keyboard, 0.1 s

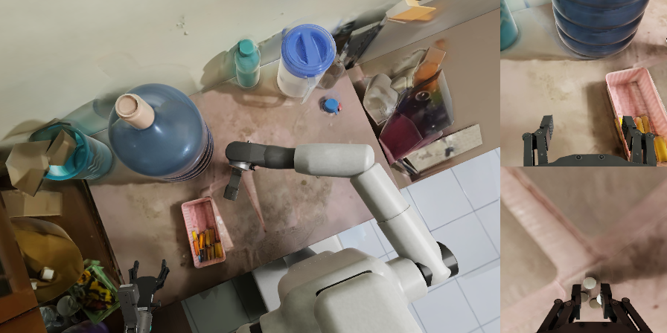R -30 1202 136, 0 100 0, -96 0 29, 21. L -296 971 -177, -4 59 81, 100 1 4, 72. Camera 1226, -1 99 11, 100 1 0

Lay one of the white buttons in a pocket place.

R> f3 x1
